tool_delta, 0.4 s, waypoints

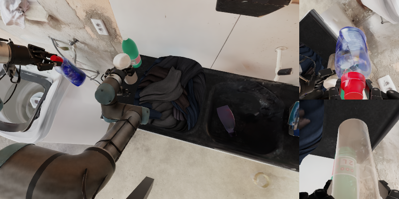R -249 757 443, 3 64 77, -100 2 2, 84. L -495 553 383, 42 84 33, -60 -2 80, 46. Camera 960, -12 94 30, 99 13 0

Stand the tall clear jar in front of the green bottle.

R504499505500500500460 L500500500500500500460
